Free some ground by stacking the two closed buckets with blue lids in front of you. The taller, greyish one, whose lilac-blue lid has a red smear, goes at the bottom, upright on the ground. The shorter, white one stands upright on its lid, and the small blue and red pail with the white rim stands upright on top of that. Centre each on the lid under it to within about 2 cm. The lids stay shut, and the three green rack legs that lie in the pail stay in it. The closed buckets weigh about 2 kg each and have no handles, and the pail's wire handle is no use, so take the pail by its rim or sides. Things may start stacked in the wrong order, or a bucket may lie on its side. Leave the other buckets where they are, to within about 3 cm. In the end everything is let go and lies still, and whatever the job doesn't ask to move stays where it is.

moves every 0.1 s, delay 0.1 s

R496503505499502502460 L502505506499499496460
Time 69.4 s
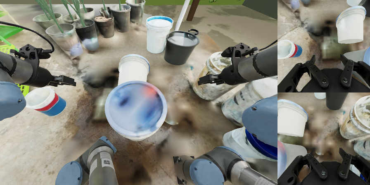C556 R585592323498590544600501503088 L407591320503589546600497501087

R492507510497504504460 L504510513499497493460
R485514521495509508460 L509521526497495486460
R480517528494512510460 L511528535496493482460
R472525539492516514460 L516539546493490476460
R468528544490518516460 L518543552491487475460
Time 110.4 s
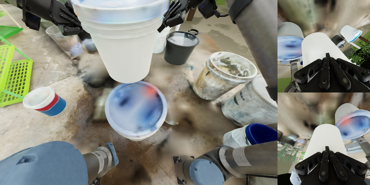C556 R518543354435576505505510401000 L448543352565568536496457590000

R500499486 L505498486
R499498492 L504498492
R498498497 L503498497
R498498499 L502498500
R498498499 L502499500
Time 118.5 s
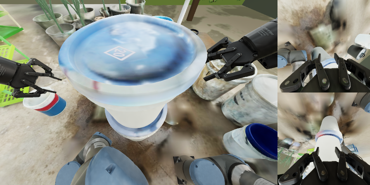C556 R553559308434575505505510401067 L408579308533589531529459587051

R517506507500500500514 L431540511499505521500
R512504506 L431540511498505521500
R505501503 L432541510498504521500
R502500501 L431541510497503521500
L432541510498502521500
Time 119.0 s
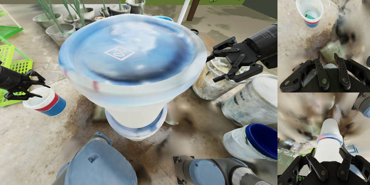C556 R559561311434575505505510401087 L376597313503596527547475585051

L432541511498502521500
L432540511500501521500
L431540511500500522500
L431539509502498522500
L431540508503497522500
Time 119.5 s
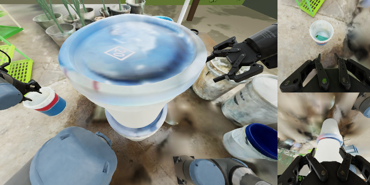C556 R559561311434575505505510401087 L344615318470592526554494584051

L431540504506496521500
L430540501507496520500
L437536496508497517500
L444532495509498515500
L462522495508499511500
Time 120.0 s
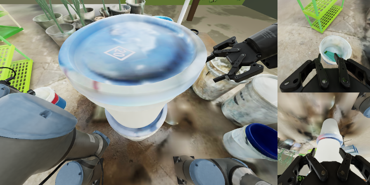C556 R560561311434575505505510401087 L315631319443576531550502587051

L475516496506499508500
L490507498503500504500
L496504498
hold
hold
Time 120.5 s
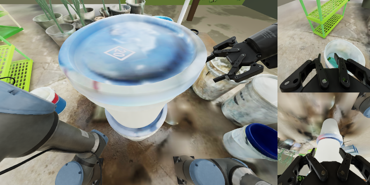C556 R560561311434575505505510401087 L304637317434565537549500587051

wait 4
L498504500
L497508500
L492517502500498500500
L490524503
L486527506500497500500
L484526507500497500500
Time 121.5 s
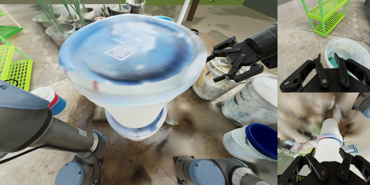C556 R560561311434575505505510401087 L301643318433566535547500588051

L485521507
L489517506
L493509505
L496506504500499500500
L498502502500499500460
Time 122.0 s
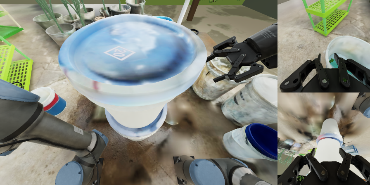C556 R560561311434575505505510401087 L296651320433566534545500589051

L499501501500499500460
L499500501500500500460
L499500501500500500467
L500501501500500500482
L500501501500500500485
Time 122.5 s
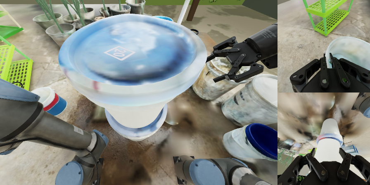C556 R560561311434575505505510401087 L296652320432566533544500590016

L500501500500500500485
L500501500500500500485
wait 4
L500498500
L500496500
L500490500
L500483500
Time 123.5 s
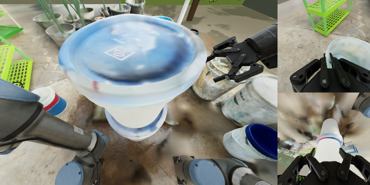C556 R560561311434575505505510401087 L296651320433566533544500590016

L500479500
L500480500
L499487500
L499492501
L499497501
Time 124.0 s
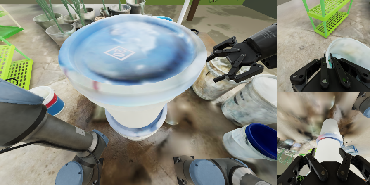C556 R560561311434575505505510401087 L296645320433566533544500590016

L499497500
L499497500
L500497500
L500498500
hold
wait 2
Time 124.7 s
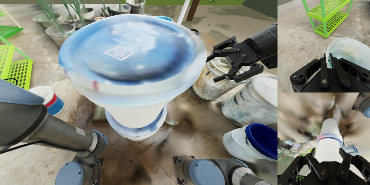C556 R560561311434575505505510401087 L296644320432566533544500590015

L501496500
L502492500
L504483500501501500490
L505477501
L508466501502502499490
L511461501
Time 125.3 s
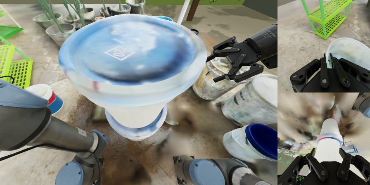C556 R560561311434575505505510401087 L297638320433565534545499589015

L517450504502503499490
L520446505502503500490
L526439508502505499490
L529439509502505499490
L532438510502506499490
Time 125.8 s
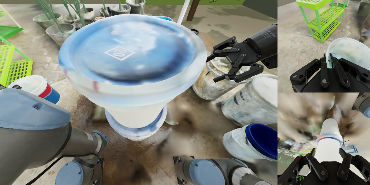C556 R560561311434575505505510401087 L306615322436566539549496587015

L533440510503506499490
L536440510503507499490
L537440510502507499490
L538441510502507499490
L538442510501507499490
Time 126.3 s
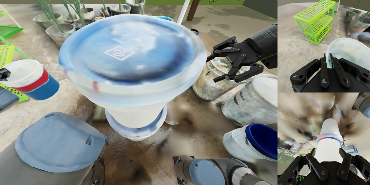C556 R560561311434575505505510401087 L322587327441565548558492581015

L539443510501507499490
L540442510500507500490
L540442508500507500490
L540442507500508500490
L539442505500508500490
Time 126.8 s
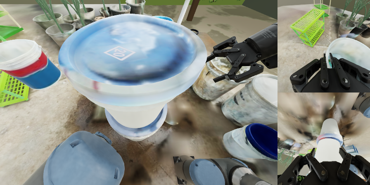C556 R560561311434575505505510401087 L340560331447565555566491574015

L538442505500508500490
L538442503500507500490
L538442502500507500490
L538442501500507500490
L537442501500508500490
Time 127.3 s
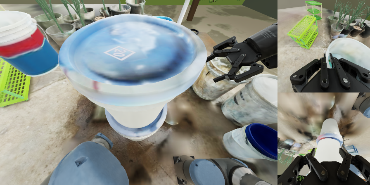C556 R560561311434575505505510401087 L357533332454565561574491566015

L537443500500508500490
L537443499500508500490
L539444498500508500490
L540444498500508499490
L543447498500510499490
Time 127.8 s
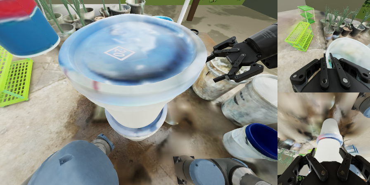C556 R560561311434575505505510401087 L375506331461564566582491556015

L545449499500510499490
L550454499499512500490
L553456499499512500490
L558466499499515500490
L562472499500516500490
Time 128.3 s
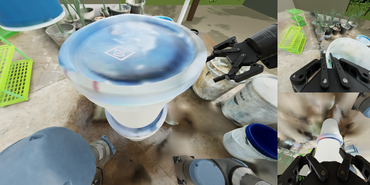C556 R560561311434575505505510401087 L397483330474565572591491541015

L567486499500517500490
L569494498500517500490
L570502495499517499490
L569502491500517499490
L569503485500517500490
